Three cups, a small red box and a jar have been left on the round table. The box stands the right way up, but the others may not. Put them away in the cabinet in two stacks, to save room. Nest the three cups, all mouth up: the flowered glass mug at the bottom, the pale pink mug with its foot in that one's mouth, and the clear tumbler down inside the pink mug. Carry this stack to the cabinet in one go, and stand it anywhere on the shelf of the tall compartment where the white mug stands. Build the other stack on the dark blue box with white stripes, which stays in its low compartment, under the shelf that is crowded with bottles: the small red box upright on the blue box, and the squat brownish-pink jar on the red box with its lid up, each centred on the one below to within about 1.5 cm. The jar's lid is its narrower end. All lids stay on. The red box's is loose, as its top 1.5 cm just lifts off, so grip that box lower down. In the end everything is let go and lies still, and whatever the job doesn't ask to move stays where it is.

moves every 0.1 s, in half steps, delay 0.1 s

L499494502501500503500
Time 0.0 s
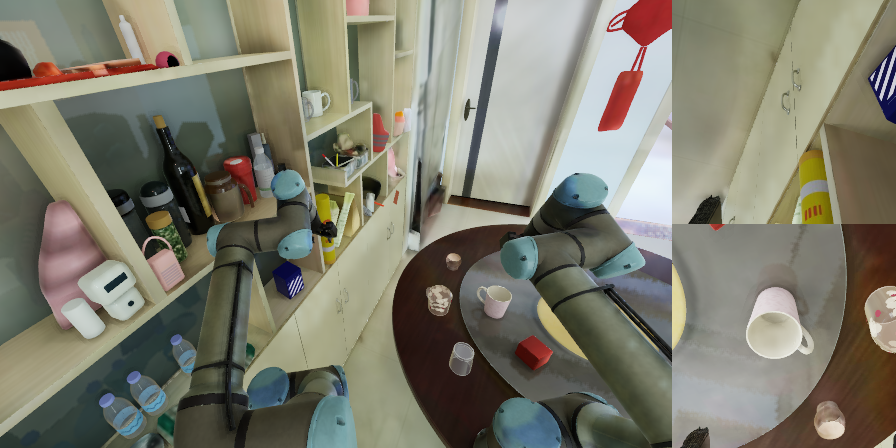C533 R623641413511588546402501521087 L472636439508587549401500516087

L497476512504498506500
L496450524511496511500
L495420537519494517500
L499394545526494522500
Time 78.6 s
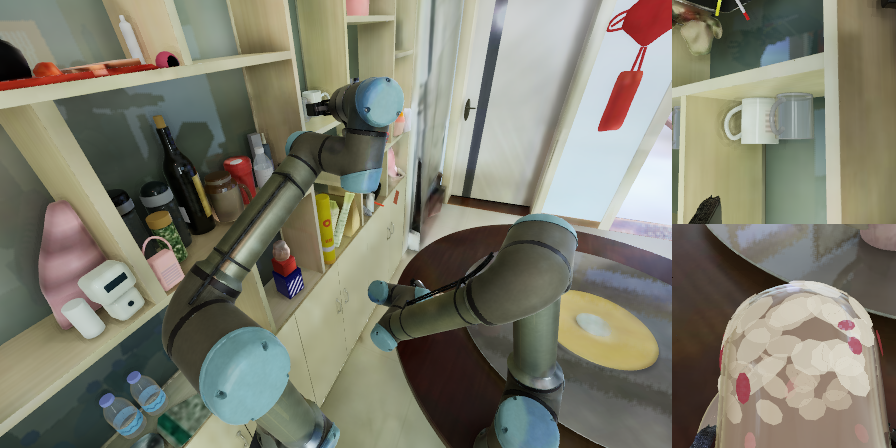C533 R570728442563570533535513407080 L492536450470517594405500469087

R498490504516524528490
R501490503515526530490
R501490503516526528490
R499490502516526528490
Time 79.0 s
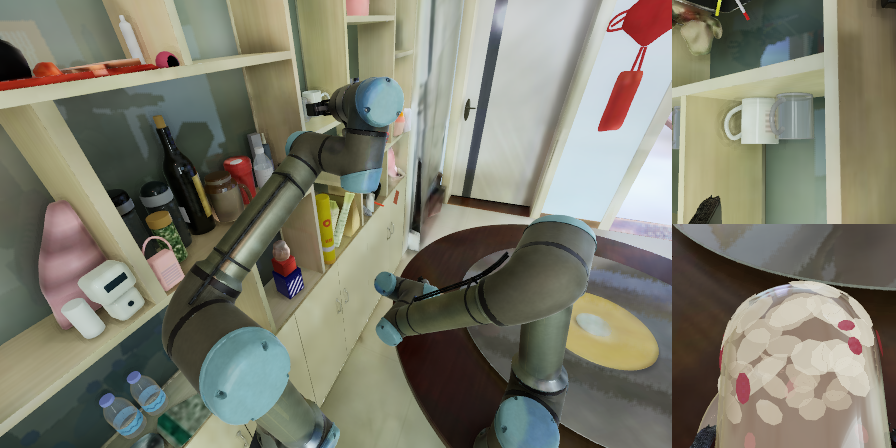C533 R569726442555577532517527405080 L492536450470517594405500469087

R499490502516526528490
R501492503515526530490
R500490504517526531490
R500490504517528531490
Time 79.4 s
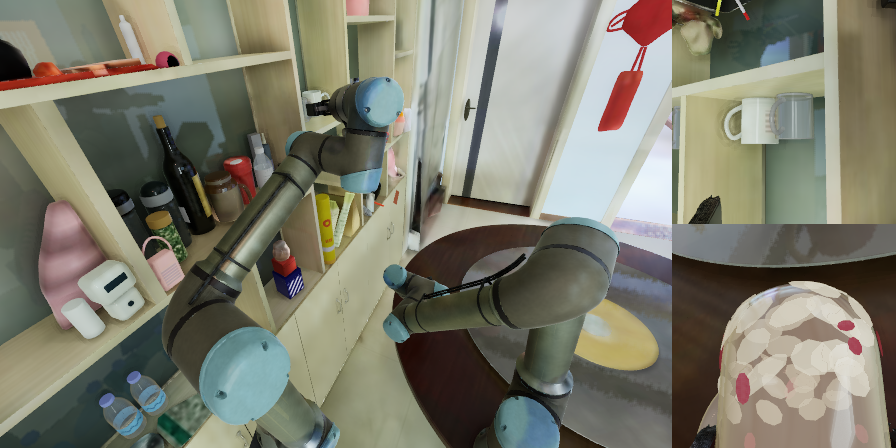C533 R569724443543584532492539408080 L492536450470517594405500469087

R498490504518526529490
R501490503516526528490
R500490504516526528490
R500490504515526530490
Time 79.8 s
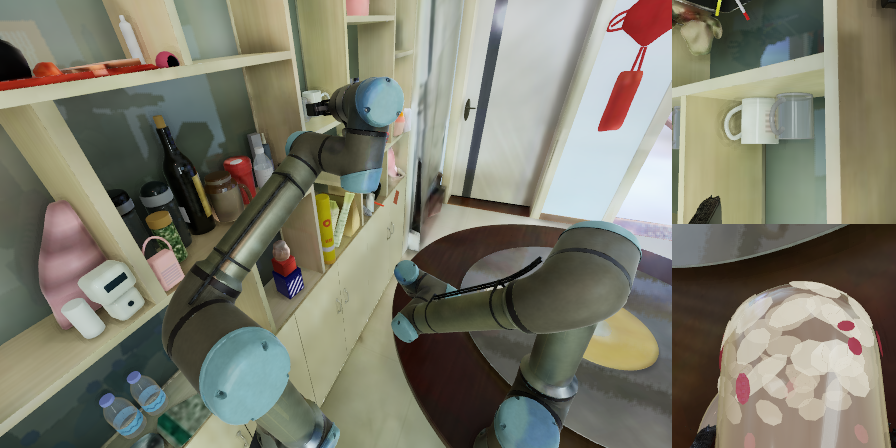C533 R569722443533588535470545416080 L492536450470517594405500469087

R500490504517526531490
R501490503517526531490
R500488504516528528490
R498490504516526528490
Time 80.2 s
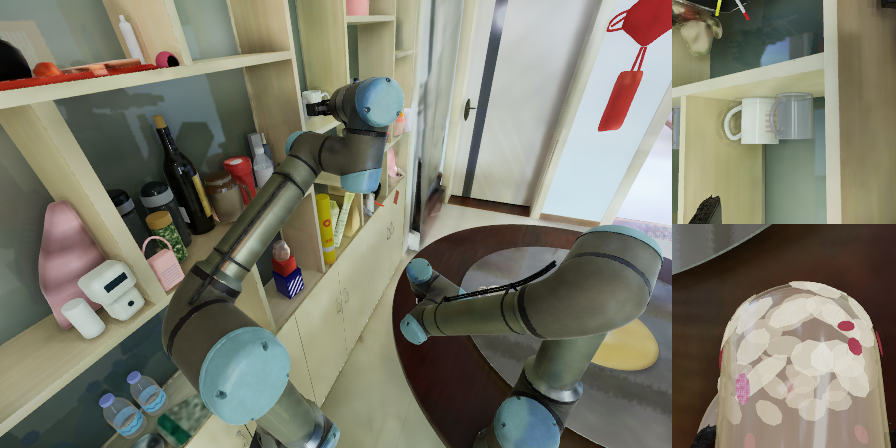C533 R569721444523589539450546426080 L492536450470517594405500469087

R498488504516526528490
R501490503517526531490
R500488504515526530490
R500490504515526530490
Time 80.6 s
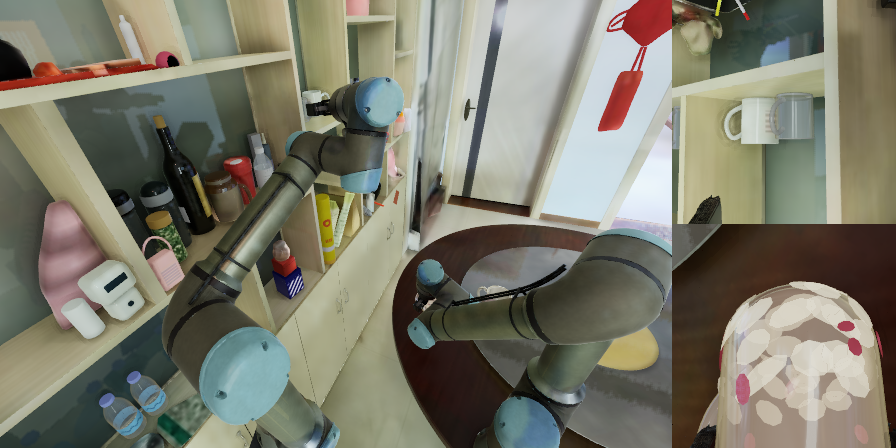C533 R569719445514588545431541441080 L492536450470517594405500469087

R500488504516526528490
R500490504518526529490
R500488504518526529490
R500490504517526531490
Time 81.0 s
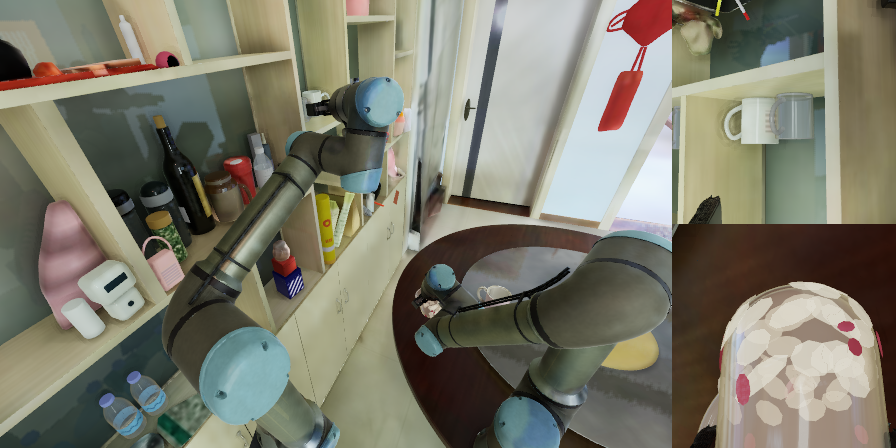C533 R569717446505584555414531460080 L492536450470517594405500469087

R500490504515526530490
R500490504515526530490
R500490504516526528490
R502490505516526528490
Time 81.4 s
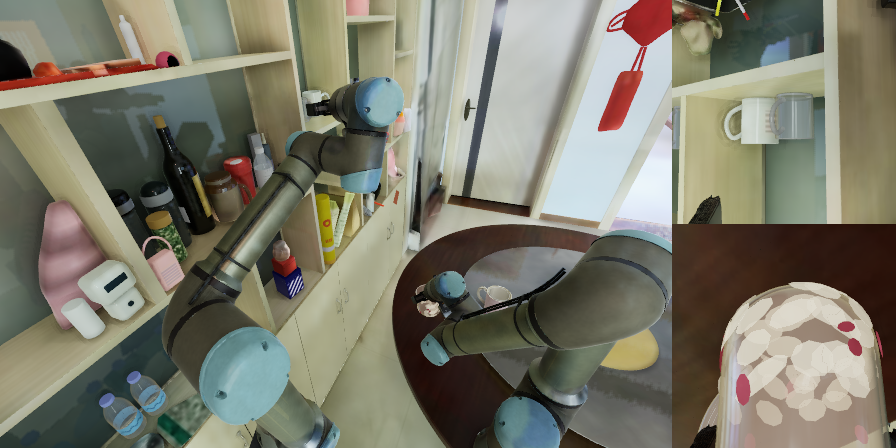C533 R569715446499579562405518476080 L492536450470517594405500469087

R500490504516526528490
R501492503514522523490
R499494502510516517490
R499498502505508509490
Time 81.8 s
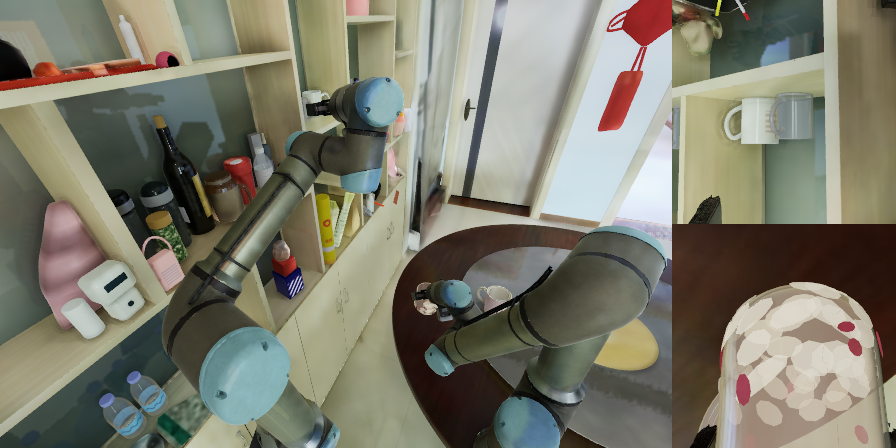C533 R570713447497571570400502493080 L492536450470517594405500469087

hold
hold
hold
hold
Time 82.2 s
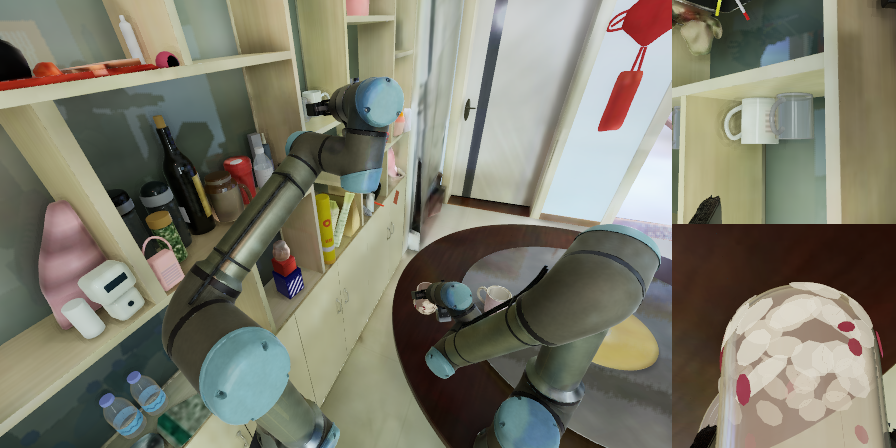C533 R569713447497571570400501494080 L492536450470517594405500469087

R499516502
R502546505
R504558506
R506538502
R502510501
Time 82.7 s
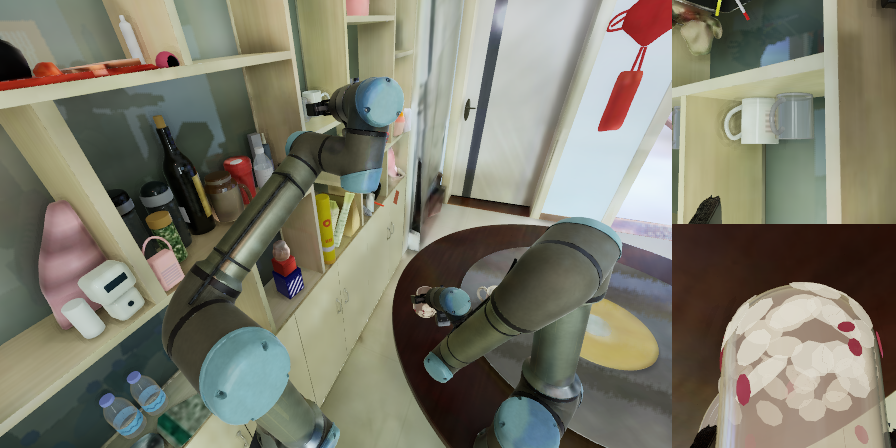C533 R570721448497571570400501494080 L492536450470517594405500469087

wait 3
R500502500
R500504500
R500504500
R502506501
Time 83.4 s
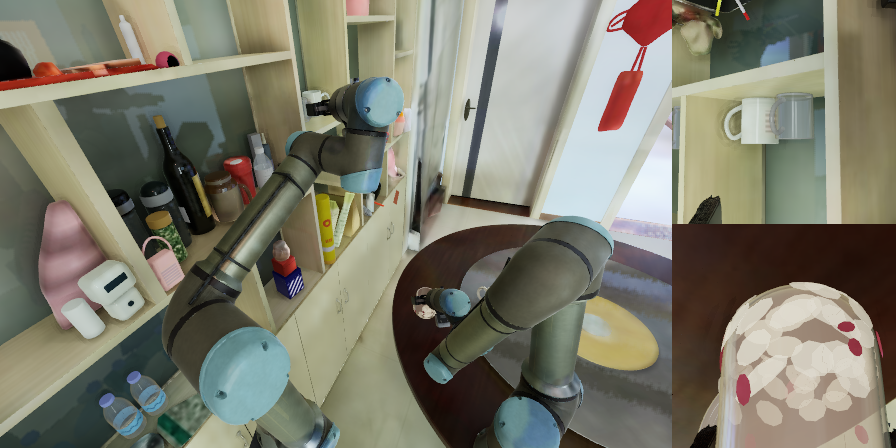C533 R570721448497571571400501494080 L492536450470517594405500469087

R502506501
R500508500
R500506500
R500506500
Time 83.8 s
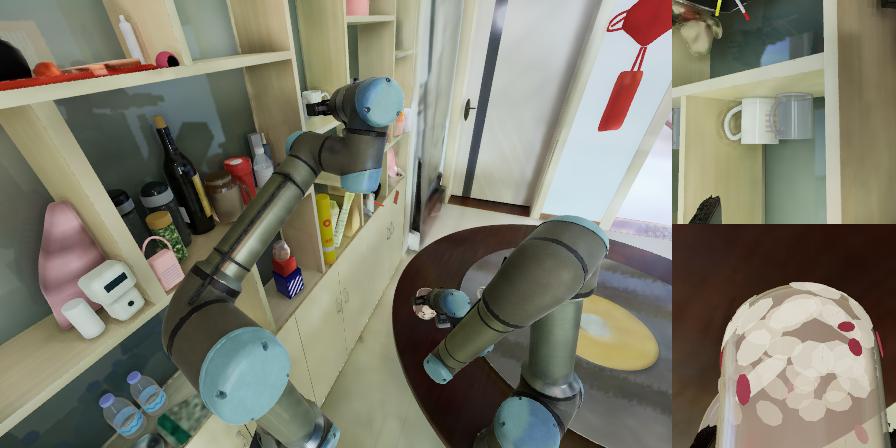C533 R570722448497571570400501494080 L492536450470517594405500469087

R501504498
R501504498
R501504498
R500506500
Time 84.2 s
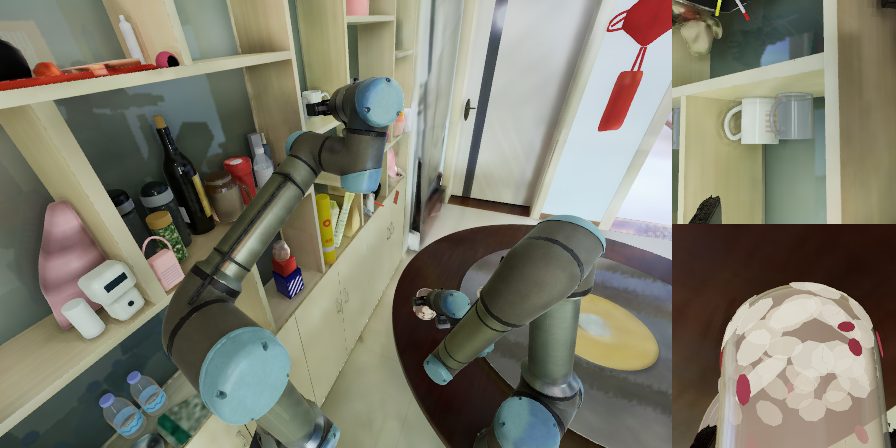C533 R570723448497571570400501494080 L492536450470517594405500469087

R500506500
R500506500
R500504500
R500504500
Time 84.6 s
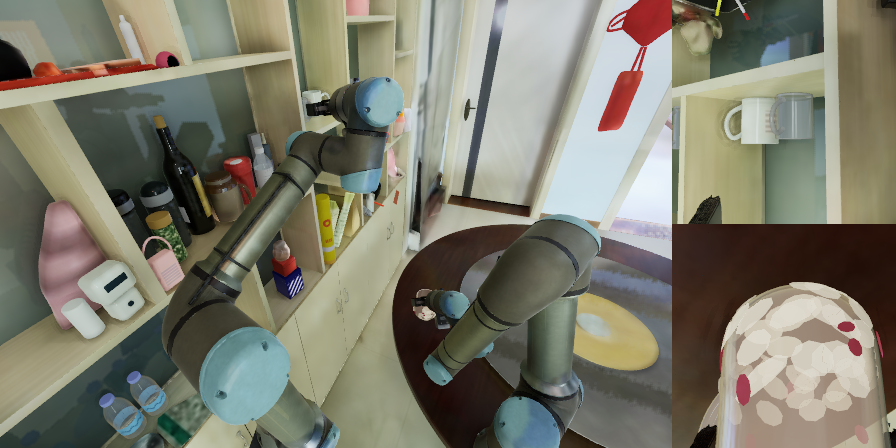C533 R570723448497571571400501494080 L492536450470517594405500469087

R501506498
R501506498
R500500500
hold
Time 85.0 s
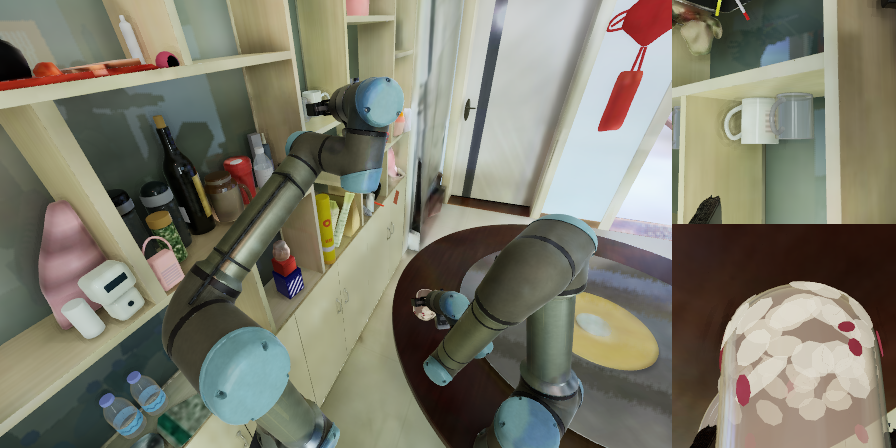C533 R570723448496570571400500495080 L492536450470517594405500469087

R500498500
hold
hold
R499498502502500501514
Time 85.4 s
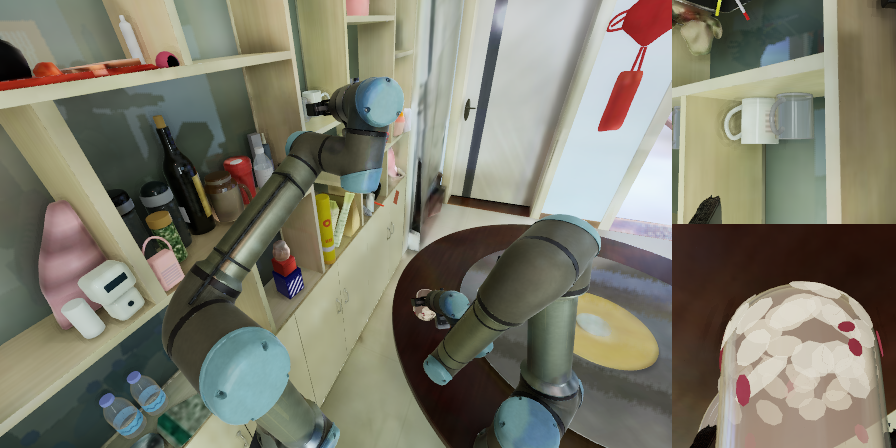C533 R570723448497571570400501494080 L492536450470517594405500469087

R499498502502500501508
R499498502502500501508
hold
R502490486
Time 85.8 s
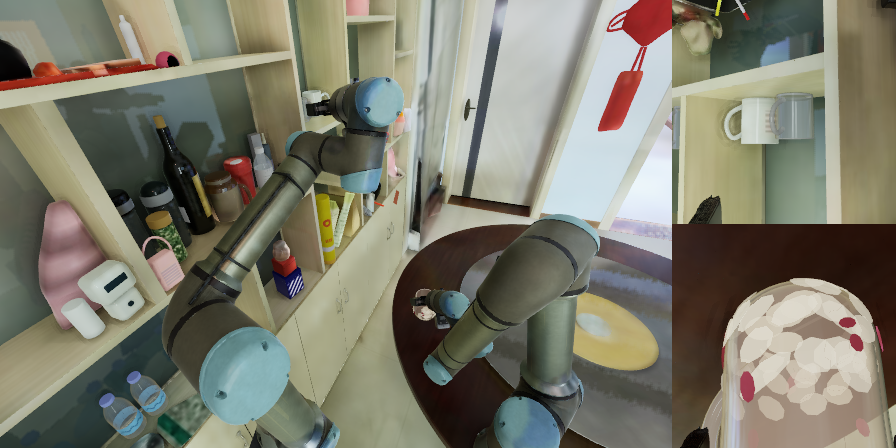C533 R570723449496570571400500494088 L492536450470517594405500469087

R503478473
R501456466
R501444468
R535438478487494499500
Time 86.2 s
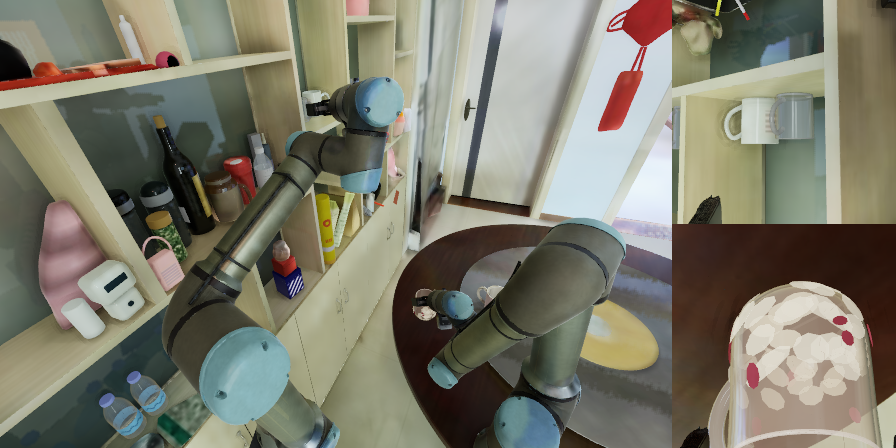C533 R570716444496570571400500494088 L492536450470517594405500469087

R568440487474486494500
R594438498466482492500
R590440497467482491500
R593442496467484491500
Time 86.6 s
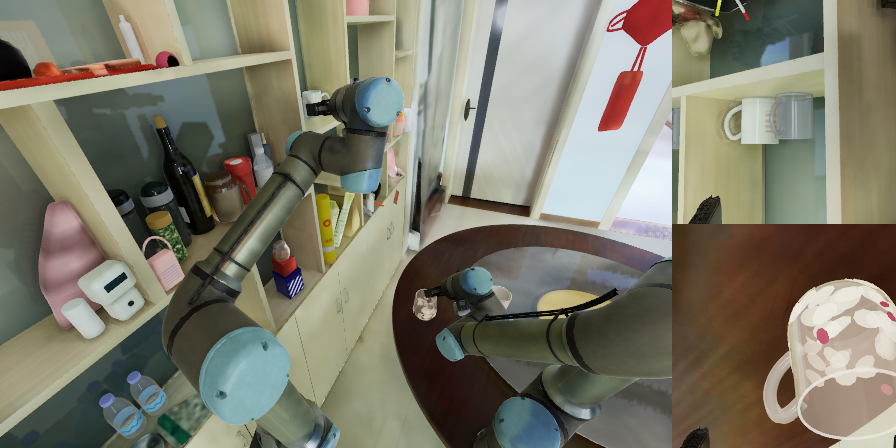C533 R584705442494582556401503485088 L492536450470517594405500469087

R591442495467484491500
R592440497467484491500
R592440497467482491500
R557462498479488493500
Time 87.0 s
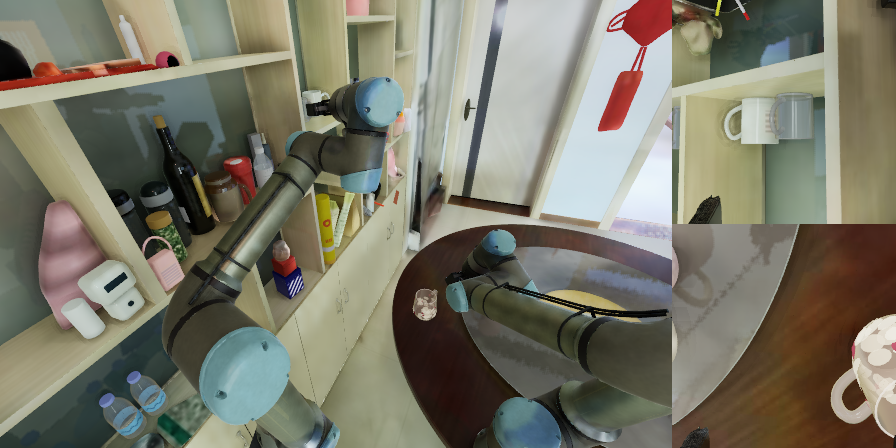C533 R601694441494593537404505473088 L492536450470517594405500469087

R522486499491496496500
R498504499
hold
hold
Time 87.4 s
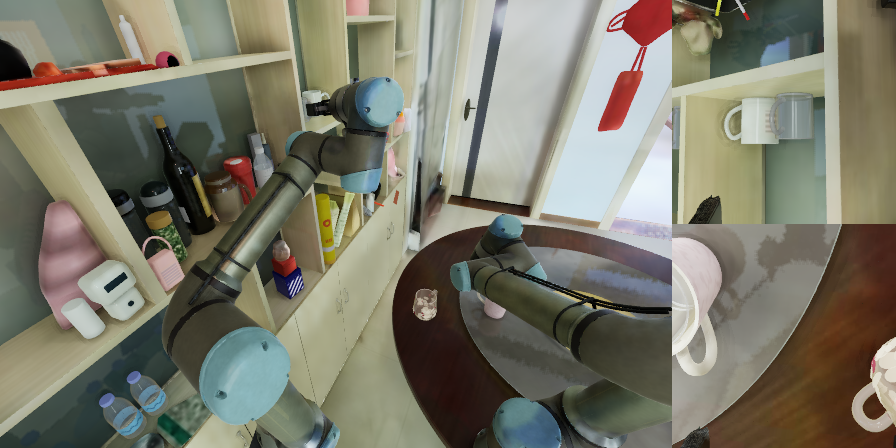C533 R604692441495594533404505471088 L492536450470517594405500469087

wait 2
R536522502488502497500
R620566498460508492500
R693604485437512491500
R678596473441512495500
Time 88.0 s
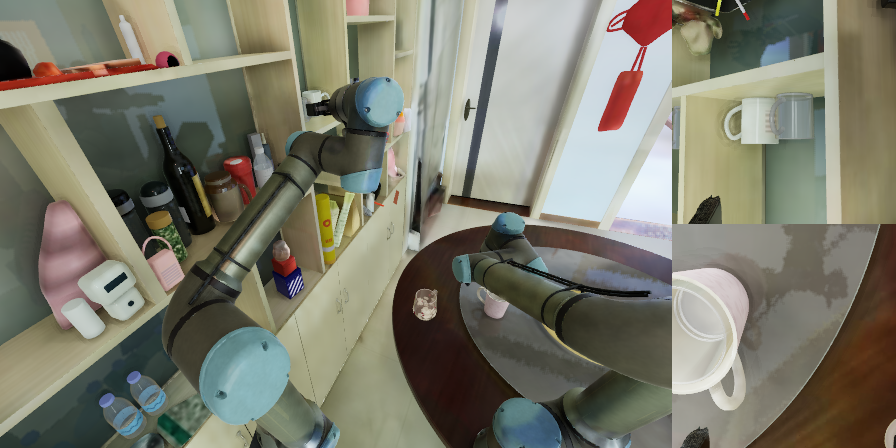C533 R622702440500599513403503474088 L492536450470517594405500469087

R594552479470506500500
R525512493493502501500
hold
hold
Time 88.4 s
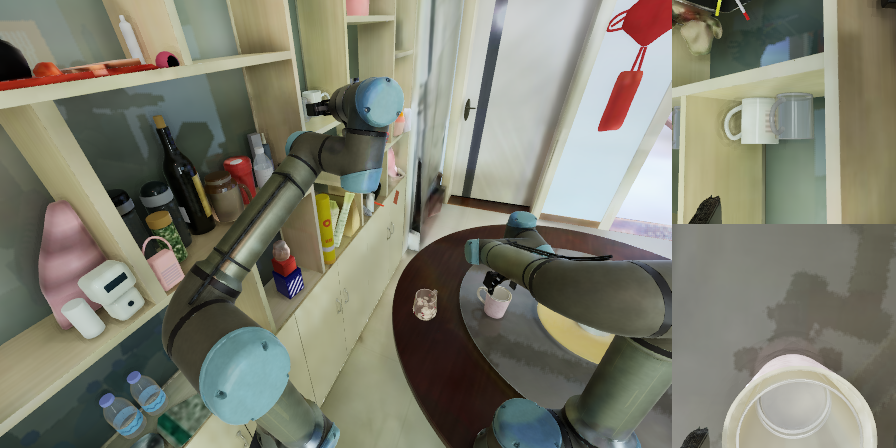C533 R634709438500600500403500477088 L492536450470517594405500469087

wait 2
R500506500
R500512500
R500522500
R500530500
R500532500
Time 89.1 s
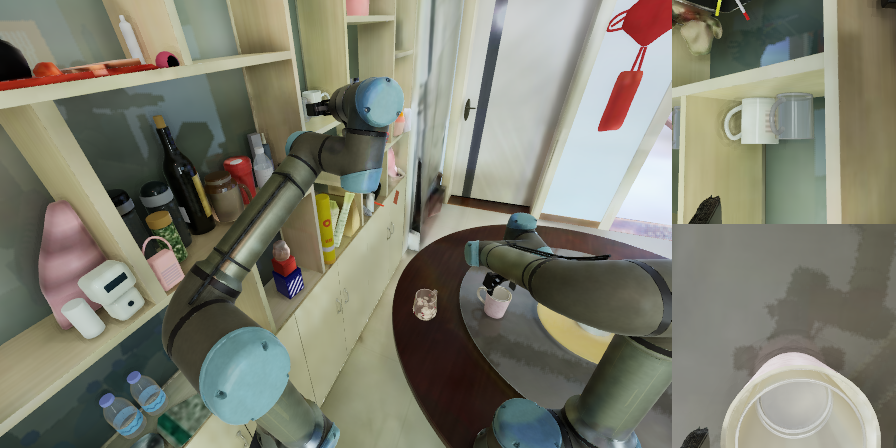C533 R634712438500600500403500477088 L492536450470517594405500469087

R501528498
R499524497
R499520497
R498518499
